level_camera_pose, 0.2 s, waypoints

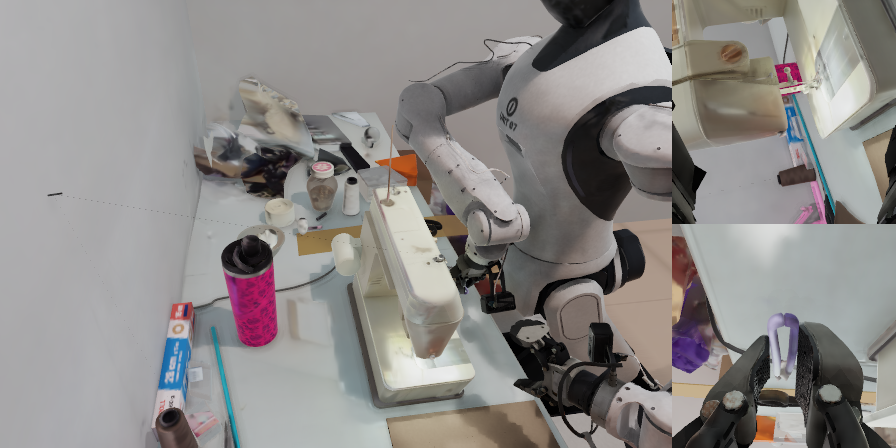R 306 772 822, -6 95 30, -97 1 -22, 15. L 317 663 529, -55 27 79, 16 96 -22, 110. Camera 819, 0 58 81, 100 0 0
R576693456494595530403501478015 L579666382445527579516596478110

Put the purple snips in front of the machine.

R575697452496595530401500488000 L579666382444527578516596478110
